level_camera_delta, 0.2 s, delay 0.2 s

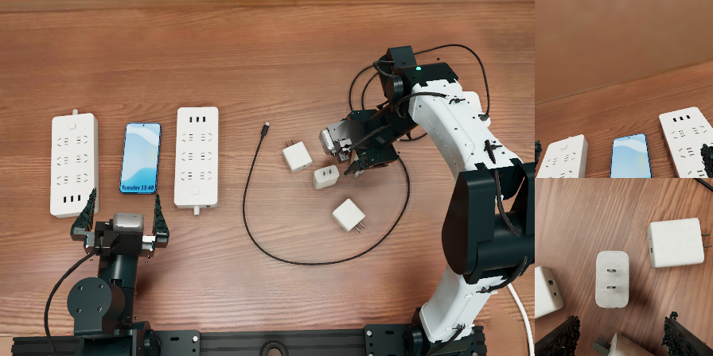R 150 810 296, -46 88 -15, -32 -1 95, 48. L -225 707 189, 0 5 100, 96 28 -1, 90. Camera 905, 0 95 30, 100 0 0

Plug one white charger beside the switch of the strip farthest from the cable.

R482547485496501499501 L500500500
